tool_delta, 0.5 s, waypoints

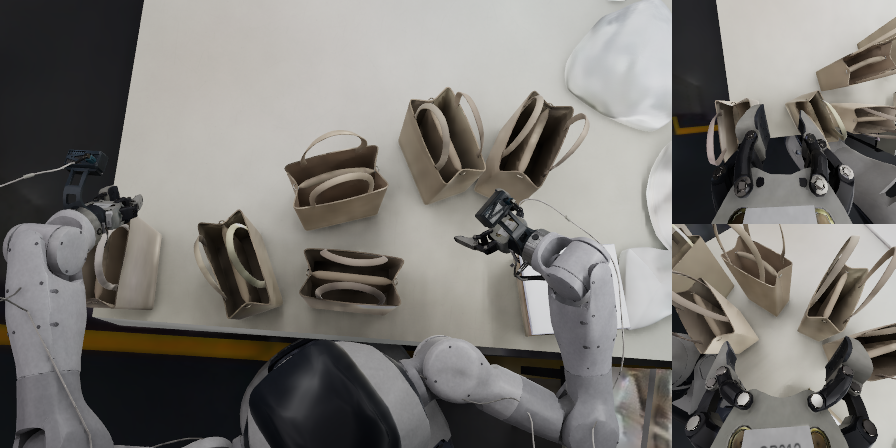R 288 1144 280, -61 56 55, 68 1 74, 126. L -407 1051 290, 20 80 56, 98 -18 -9, 40. Camera 1510, 0 97 22, 100 0 0

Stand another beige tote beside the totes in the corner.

L490652524507510479499
